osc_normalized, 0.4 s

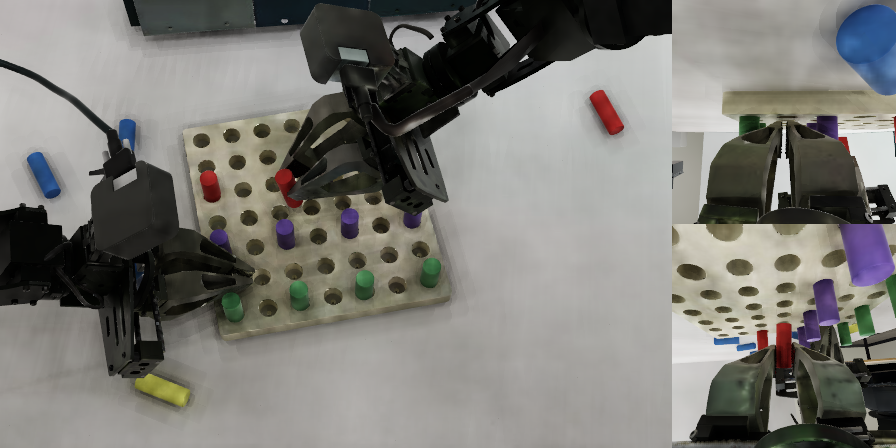R 333 35 58, -22 74 -63, -97 -21 10, 12. L 264 83 28, 16 -81 -56, 98 19 0, 2. Camera -1 5 702, 42 0 -91, 0 -100 0

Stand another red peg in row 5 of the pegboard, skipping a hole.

[0.018, 0.020, -0.068, 0.032, 0.028, -0.021, 1.00, 0.000, 0.000, 0.000, -0.001, 0.003, 0.003, 0.94]
